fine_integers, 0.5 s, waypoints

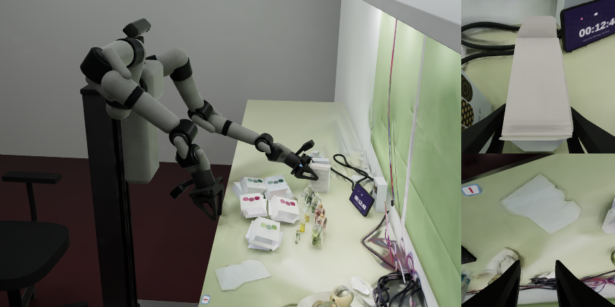R 305 -431 188, 32 -9 -94, 28 96 0, 32. L 627 190 64, 86 -21 -47, -24 -97 0, 52. Camera 471 -1756 857, -9 94 -34, 100 9 0
30476,-43078,18814,3937,27774,-636,3154,62659,19012,6355,25694,-3132,15491,5185

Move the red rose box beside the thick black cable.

30472,-43078,18811,3949,27773,-640,3055,61356,19395,7108,25793,-3035,15369,5226
